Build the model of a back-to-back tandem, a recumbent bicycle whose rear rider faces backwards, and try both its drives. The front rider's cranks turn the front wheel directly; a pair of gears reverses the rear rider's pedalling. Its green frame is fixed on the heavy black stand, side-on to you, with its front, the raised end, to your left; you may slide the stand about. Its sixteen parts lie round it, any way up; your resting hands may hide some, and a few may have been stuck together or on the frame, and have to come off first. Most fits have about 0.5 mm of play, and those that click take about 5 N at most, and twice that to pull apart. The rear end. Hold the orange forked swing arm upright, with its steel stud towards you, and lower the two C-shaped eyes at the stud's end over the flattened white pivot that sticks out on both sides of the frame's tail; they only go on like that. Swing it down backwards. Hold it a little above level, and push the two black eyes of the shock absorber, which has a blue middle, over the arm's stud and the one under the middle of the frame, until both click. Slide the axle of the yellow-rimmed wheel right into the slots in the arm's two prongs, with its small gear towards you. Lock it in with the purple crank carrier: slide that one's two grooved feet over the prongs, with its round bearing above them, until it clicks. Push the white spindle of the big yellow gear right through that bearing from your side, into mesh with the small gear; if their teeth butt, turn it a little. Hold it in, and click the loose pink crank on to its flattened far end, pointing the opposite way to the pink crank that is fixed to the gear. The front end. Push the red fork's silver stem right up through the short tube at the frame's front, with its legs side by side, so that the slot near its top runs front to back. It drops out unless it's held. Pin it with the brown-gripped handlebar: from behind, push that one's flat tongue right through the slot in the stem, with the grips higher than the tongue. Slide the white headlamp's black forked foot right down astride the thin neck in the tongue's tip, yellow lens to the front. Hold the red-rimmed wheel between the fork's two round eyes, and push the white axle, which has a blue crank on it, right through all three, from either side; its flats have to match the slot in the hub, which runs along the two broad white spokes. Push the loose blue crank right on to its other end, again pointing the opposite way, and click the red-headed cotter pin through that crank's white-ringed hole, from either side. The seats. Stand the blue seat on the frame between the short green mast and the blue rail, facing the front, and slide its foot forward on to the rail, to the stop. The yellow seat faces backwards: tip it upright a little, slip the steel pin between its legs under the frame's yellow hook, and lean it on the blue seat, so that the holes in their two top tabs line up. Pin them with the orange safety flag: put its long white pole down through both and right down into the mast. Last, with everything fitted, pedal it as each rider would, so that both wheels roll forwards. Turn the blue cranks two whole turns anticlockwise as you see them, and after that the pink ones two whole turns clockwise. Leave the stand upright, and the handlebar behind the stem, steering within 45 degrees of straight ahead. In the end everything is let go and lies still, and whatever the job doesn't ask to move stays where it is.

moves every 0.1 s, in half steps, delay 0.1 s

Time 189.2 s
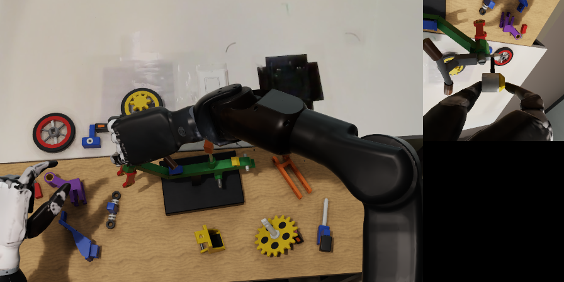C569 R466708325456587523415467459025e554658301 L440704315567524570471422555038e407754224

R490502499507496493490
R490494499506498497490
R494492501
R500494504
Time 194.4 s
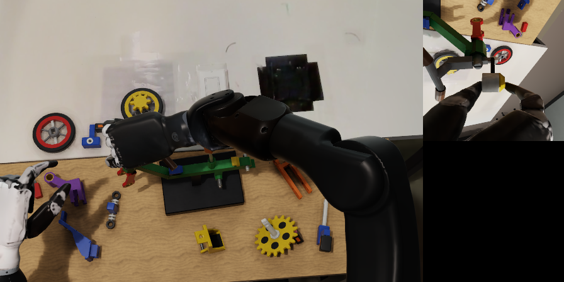C569 R463712326455585526415468457025e547654298 L440704315567524570471422555038e407754224

R500506498
R500504500
R500506500
R500506498
R500504498
R502502500
R502504500
R502490504498504496490
R501474508499508492490
R501482506501504494490
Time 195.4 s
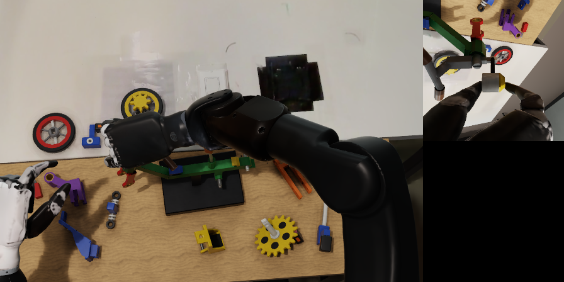C569 R463712326457587526414470459025e546653298 L440704315567524570471422555038e407754224

R498484504
R500492504
R500494504
R502494504
R502494502
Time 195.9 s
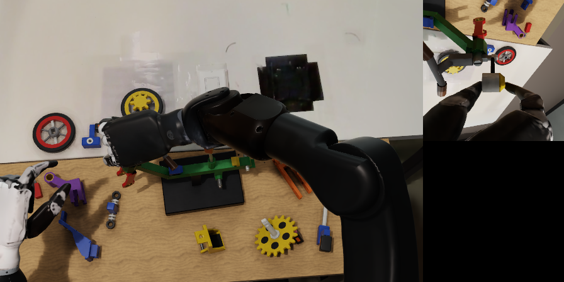C569 R463710326459587527413472460025e545651297 L440704315567524570471422555038e407754224

R500494502
R500496502
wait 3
R502500500498498502490
R506502503497496506490
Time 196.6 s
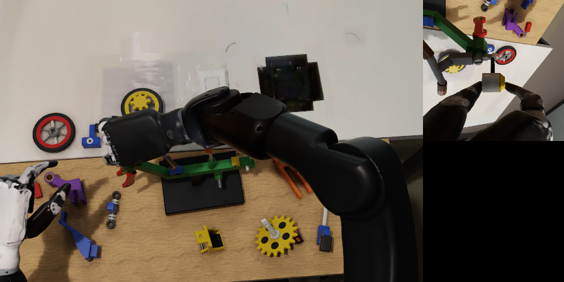C569 R463710326459587526413471459025e545651297 L440704315567524570471422555038e407754224

R506504505
R506506505
R502504502
hold
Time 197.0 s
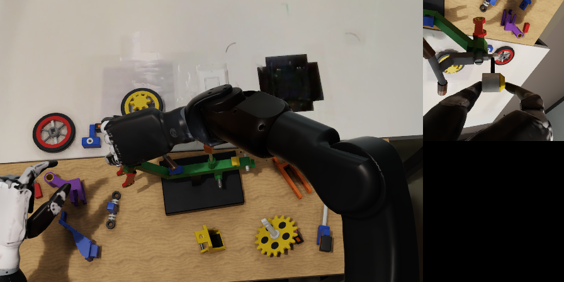C569 R464710326457587525414470458025e546652298 L440704315567524570471422555038e407754224

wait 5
R502502502
R502506502502502502490
R502504502
R502504498
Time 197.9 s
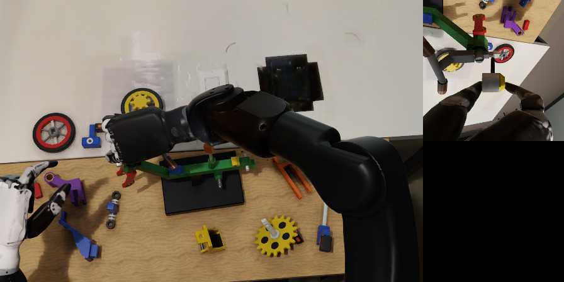C569 R464710327456586526415469459025e546653298 L440704315567524570471422555038e407754224

hold
hold
hold
hold
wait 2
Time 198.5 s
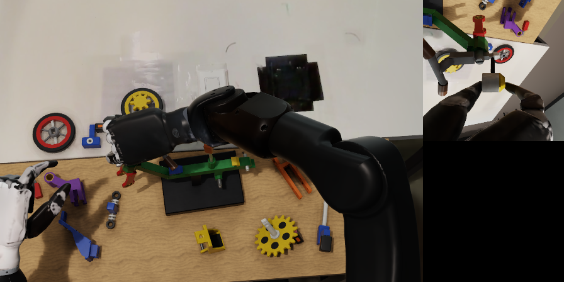C569 R464710327456586526415469459025e546653298 L440704315567524570471422555038e407754224

hold
R500502498
R500502496500498498490
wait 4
R500504498
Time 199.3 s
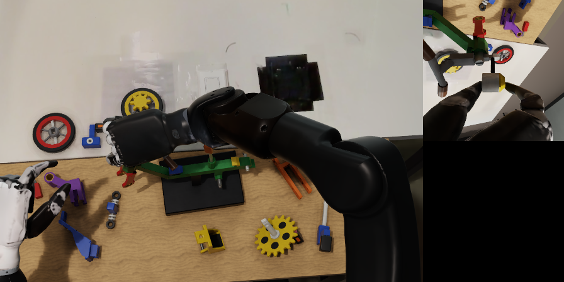C569 R464711326456586526415469458025e546653298 L440704315567524570471422555038e407754224

R500508498
R498510500
R498512500
R498508502e488496497
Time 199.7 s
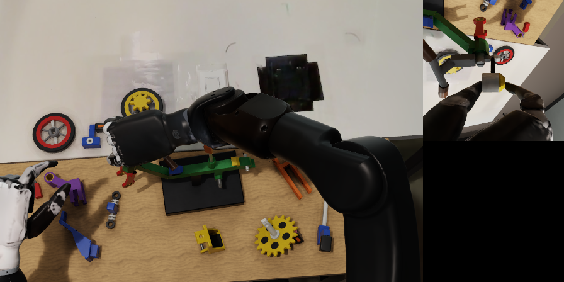C569 R464711326456586526415469458025e546653298 L440704315567524570471422555038e407754224

R498504500e488494495
hold
R496496500
R496496500
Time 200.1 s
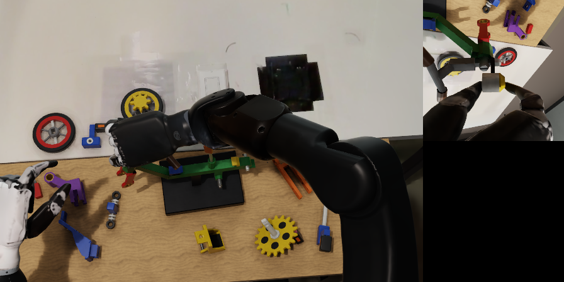C569 R465714327457587526414470458025e545653298 L440704315567524570471422555038e407754224

R496496500
R496496500
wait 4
R496498498
R494498497
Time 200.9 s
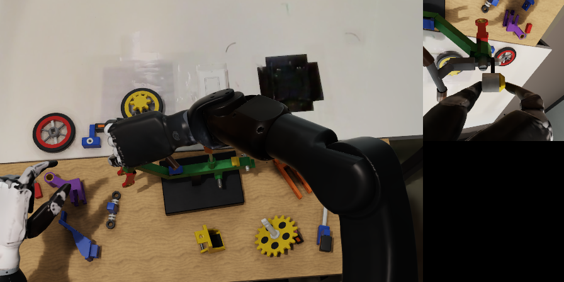C569 R464713327457586526414470458025e545653298 L440704315567524570471422555038e407754224

R494504497
R494512497
R496512500
R496514500e484500497
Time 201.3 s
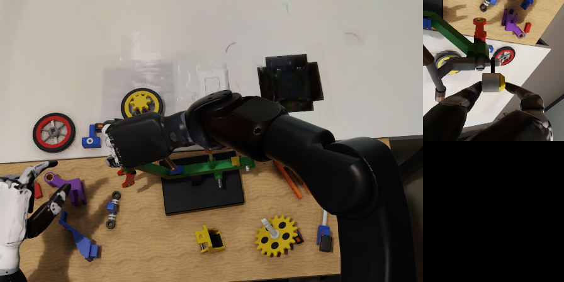C569 R463714326457586527414470458025e544653298 L440704315567524570471422555038e407754224

R496518500e482500496
R496516496
R498506498
R498504498
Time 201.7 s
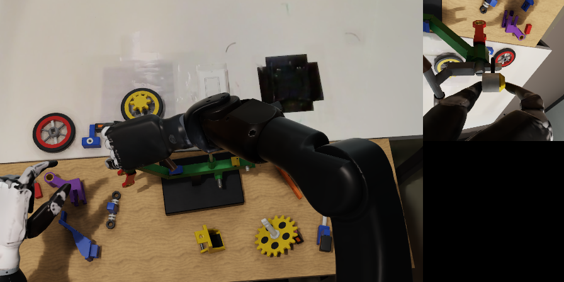C569 R463715326457586526414469459025e542653297 L440704315567524570471422555038e407754224

R498504498
R498506498
R500506498
R500504498
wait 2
R502500500500504500490
R504496502498508500490
